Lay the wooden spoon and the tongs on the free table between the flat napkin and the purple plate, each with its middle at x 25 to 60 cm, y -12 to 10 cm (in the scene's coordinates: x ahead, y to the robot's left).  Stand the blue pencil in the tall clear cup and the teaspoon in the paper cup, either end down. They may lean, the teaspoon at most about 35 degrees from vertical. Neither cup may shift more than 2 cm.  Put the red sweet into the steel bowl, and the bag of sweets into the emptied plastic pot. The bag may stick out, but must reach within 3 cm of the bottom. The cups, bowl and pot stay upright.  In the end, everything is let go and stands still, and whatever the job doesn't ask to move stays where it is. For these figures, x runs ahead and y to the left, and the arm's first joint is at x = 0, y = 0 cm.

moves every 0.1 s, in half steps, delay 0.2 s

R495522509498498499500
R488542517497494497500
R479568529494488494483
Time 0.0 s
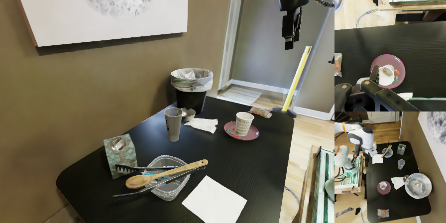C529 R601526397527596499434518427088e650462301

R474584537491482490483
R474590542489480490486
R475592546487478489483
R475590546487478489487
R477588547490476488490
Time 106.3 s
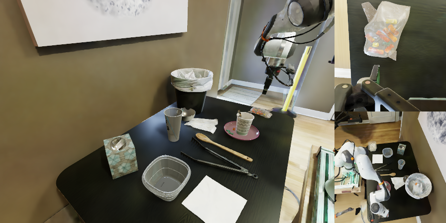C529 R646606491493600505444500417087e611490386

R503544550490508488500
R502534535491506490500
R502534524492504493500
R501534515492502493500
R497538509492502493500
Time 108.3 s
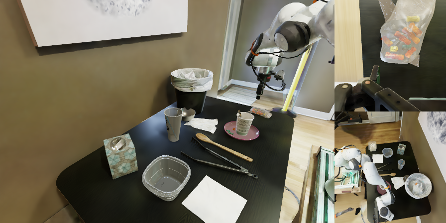C529 R647619502501600501439501421087e611507396

R498494495
R498496495
R497496497
R497496497
R497496497
R497496497
R497496497
R488514510499502502488
R477532524499502502488
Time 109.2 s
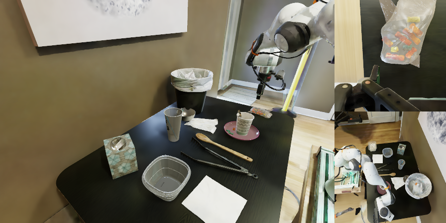C529 R648619502501600500439500421087e612508397

R468552542500504500468
R467570556501504498477
R469584563499506497478
R474594561499506497475
R478600560499504496484
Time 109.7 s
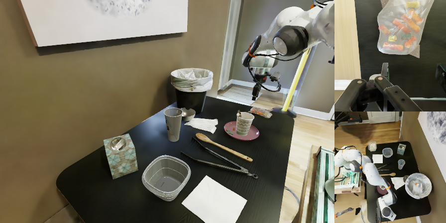C529 R641623506499600500438499422061e612512399

R490600545501502496488
R499600532501500496494
R503586520
R507574515
R515554505
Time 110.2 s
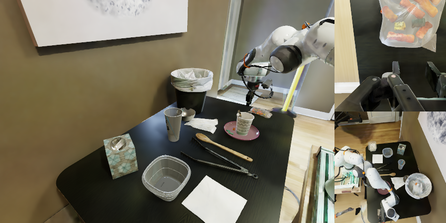C529 R638637512499600499436498423040e616527403

R520540497503496497500
R526530486503494497500
R532524475503490499500
R536520466503488499500
R536514458502488501500
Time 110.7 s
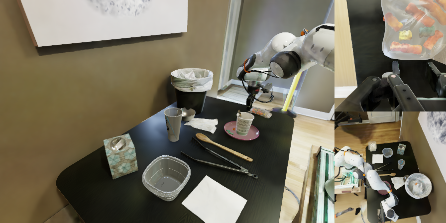C529 R640644511500600498436499423040e617531404

R534508453504488501500
R532508448502486501500
R530508445502486501500
R531508443502486501500
R531508443502486501500
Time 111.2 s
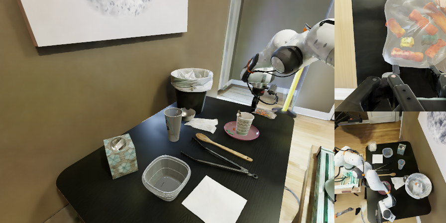C529 R647645506501600499440500420040e617527403

R533506444502486501500
R535506444502486501500
R536506447502486501500
R536506447502486501500
R538506448504486501500
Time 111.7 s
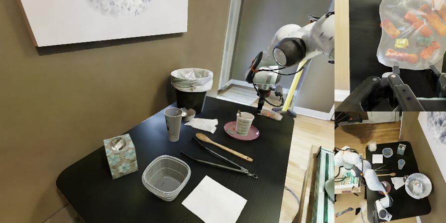C529 R653645499501600499446499416040e617521402

R540506448504484501500
R540506447504484501500
R542506447502486501500
R544508450502486501500
R545508450502486501500
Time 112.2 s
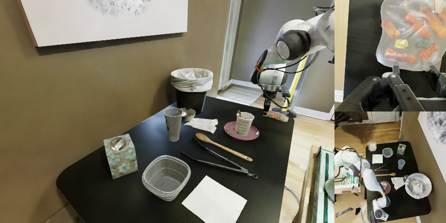C529 R659645492501600499453499412040e619516401

R547506453502486501500
R549506454502486501500
R549506454503484499500
R549508454503484499500
R548506456503486499500
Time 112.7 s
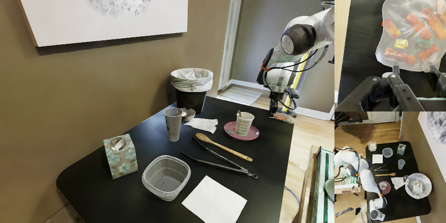C529 R666645486500600498459498409040e622512400

R536506464503490499500
R525506471503492499500
R514484479503494499500
R507462486
R512436483503498499500
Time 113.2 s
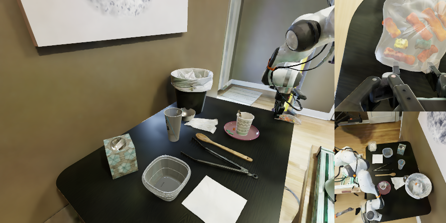C529 R672645482499600499464498407040e625509399

R518416479503502499500
R542428460501514498522
R566446441500524500522
R576468431498530499519
R576484431498530499528
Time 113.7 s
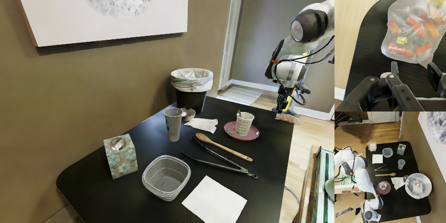C529 R675634482499600501463500407048e626502397

R567490439498530499519
R556492450500526500517
R545490459500522500510
R537490467502520501500
R526492475502514501500
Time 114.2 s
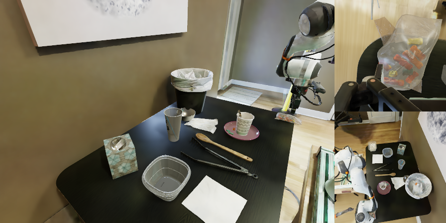C529 R687631472500600499449499414079e630498394

R523494478502514501508
R520494480502512501508
R522494480502512501506
R523494478502512501500
R523494478502514501500
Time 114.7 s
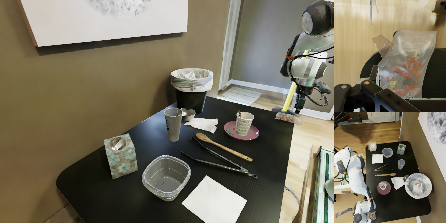C529 R691630470500600499444499417088e631497394

R523494478502514501500
R517494483502510501500
R514496486504508501500
R508496488504506501500
R508496490504506501500
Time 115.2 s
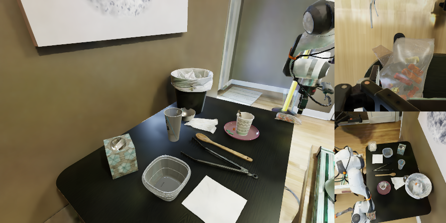C529 R694630468501600498441499419088e632496393

R508496490504506501500
R508496490504506501500
R507496492
R506498494
hold
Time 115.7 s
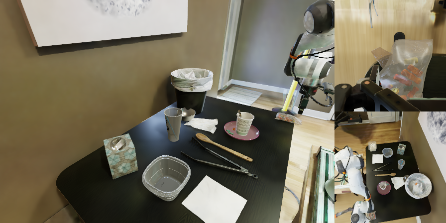C529 R694629467499600499439499421088e632496393

hold
hold
hold
hold
hold
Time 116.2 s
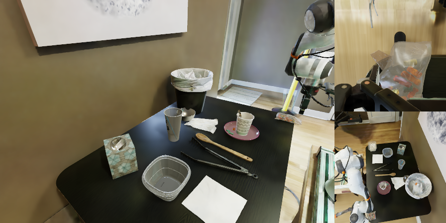C529 R695629466499600500438500422088e632495393

hold
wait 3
R511516487498504499500
R521530471498508499500
R530550458498514499500
R540568448498518499500
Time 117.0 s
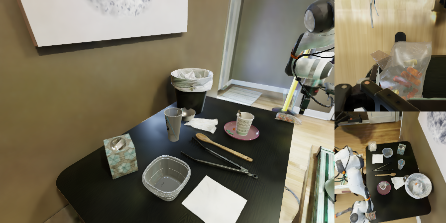C529 R695629466500600500438500421088e632495393

R532560463500514500500
R523568476500508500500
R513574492
R506580502
R501582509
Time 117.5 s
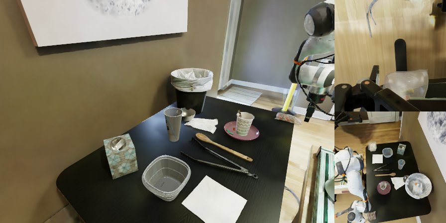C529 R701637457500600499432500427088e634498394

R503570516
R496552528
R491536537
R488526538
R486520538
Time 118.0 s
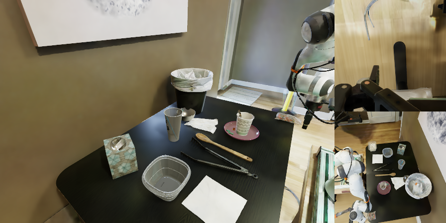C529 R700649455501600499432500427088e636504397

R488518534
R489516530
R487516529
R486516527
R487516525
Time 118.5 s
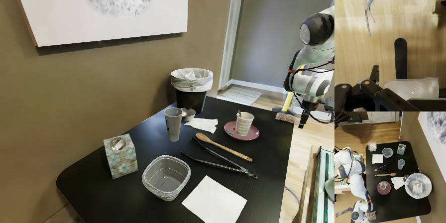C529 R697650459500600500433500426088e636506398

R491518520
R496518518
R499518515499506502500
R499516515499506502500
R499516515499506502462
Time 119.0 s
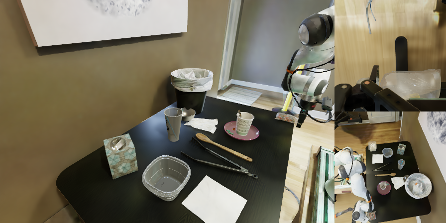C529 R696650461501600500433501426088e635506398

R499516515499506502462
R500516513499504502466
R500512506497502501475
R499512502497502501478
R498512499497500501478
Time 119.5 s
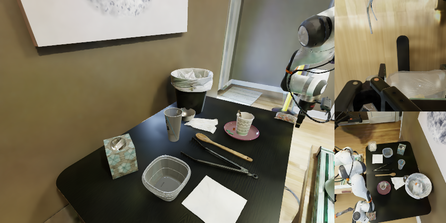C529 R696650463501600501432501427072e635507399

R499510497497500501478
R498510495
R498510495
R498510495
R498510495
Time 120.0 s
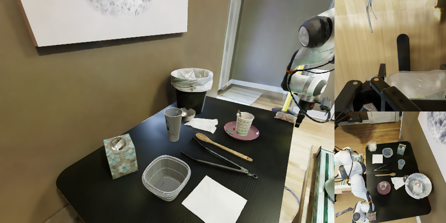C529 R696650463500600501431501428072e636508399

R498510495
R498510495
R498510495
R498510493
R498510493
R498510493
R498510493
R498510493
R498510493
R498510493
R498510493
R498510493
R498510493
R498496493
R498482493
R498468493
R496456492
R490432499
R482410502
R470382506
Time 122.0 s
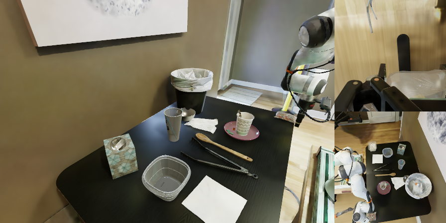C529 R696650464500600501431501428072e636507399

R459364507
R443356492
R430358477
R407370445494502500490
R390382420492502499490
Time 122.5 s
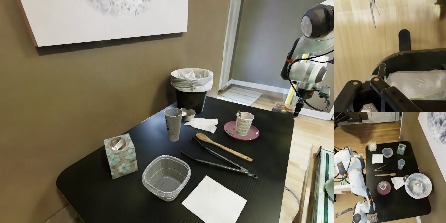C529 R692632470501600501431501428072e632498394

R411416421492502499490
R415432416494502500490
R425442414493502502490
R425442412494504500490
R440450425
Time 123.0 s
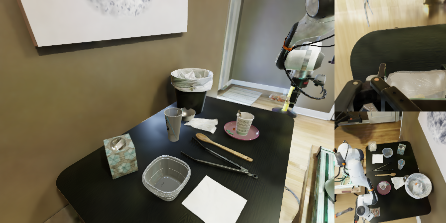C529 R677617465503600498430501428072e623484384

R433448427
R427446425497502503490
R422442421
R434452430
R428452428499502504490
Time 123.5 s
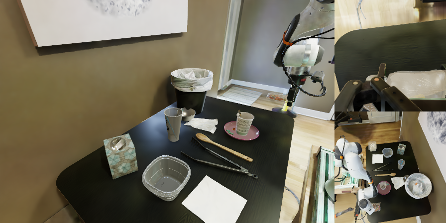C529 R667610457505600494429500430072e619476375

R428450423497502503490
R419448418497502503490
R430456428496502505490
R424458426497502508490
R424460422495502507490
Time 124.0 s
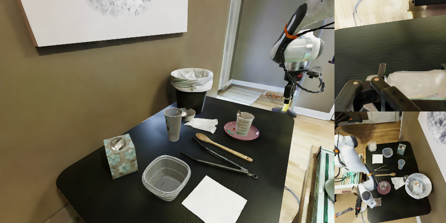C529 R656603450508599493428501431072e618468364

R415458416495502507490
R426466427497502509490
R423468424497502509490
R423470419495502509490
R414468414495502509490
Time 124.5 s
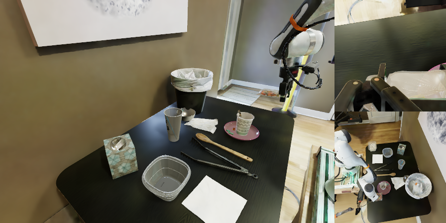C529 R645596442510599491426501432072e623462353

R424476426495500509490
R421478425495500509490
R418480422492502506490
R411480415490504505490
R426484427492502504490
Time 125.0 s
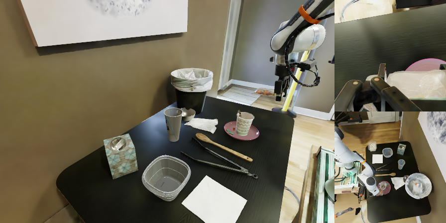C529 R634592434510599488425500434072e630459344

R426486427490502503490
R426488422489504502490
R418490415485504499490
R433492427489502500490
R431496426489502500490
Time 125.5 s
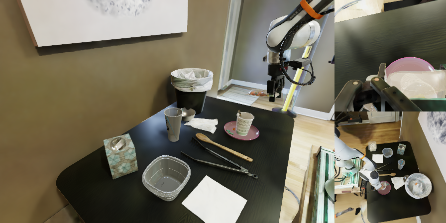C529 R621589426511598483422498437072e633458339

R428498423487504500490
R420498414485506499490
R433498425487506502490
R431500424487506502490
R430500424485506501490
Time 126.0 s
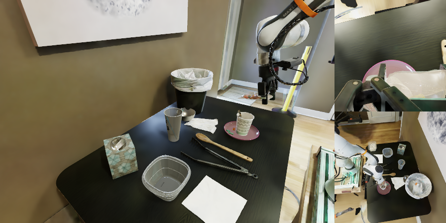C529 R608588418515596477420498440072e631458338

R422502417483508500490
R436502430487506500490
R435504432485506499490
R434504430484506496490
R425502424482506496490
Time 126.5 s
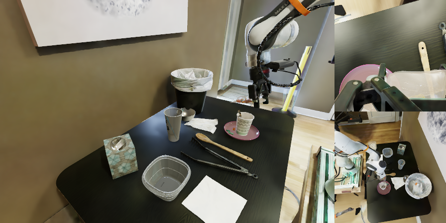C529 R596588409515595472418496443072e629458338

R441502440487504495490
R438500442487506495490
R435500438485506495490
R427500431483508494490
R442500443487506495490
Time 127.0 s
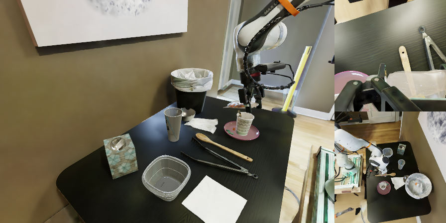C529 R584589400516593466416495447072e624458339

R440500442485506495490
R439500440485506495490
R429498432483508494490
R444498444487506495490
R442498443485506495490
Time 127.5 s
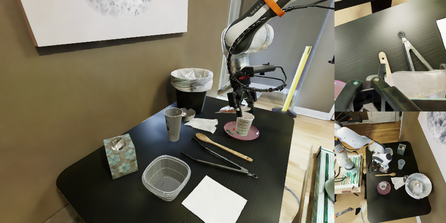C529 R571589391517589458413494451072e617459340

R439498440486506493490
R430498435484508492490
R445498446487506493490
R443498446486506493490
R440498442486506493490
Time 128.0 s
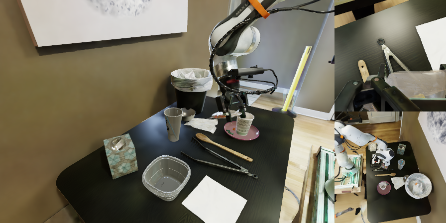C529 R558590382518586452411494455072e610461341

R429496436483508494490
R445496446487506495490
R443496446486506493490
R440496442486506493490
R431494437484508492490
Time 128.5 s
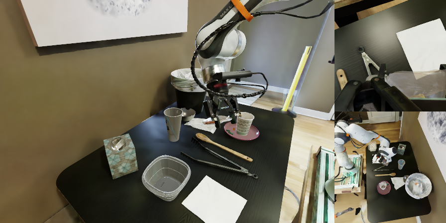C529 R546590374518582446409494459072e602464342

R446496449487506493490
R444496448488506492490
R439496444486506491490
R429494436484508492490
R446494449487506493490
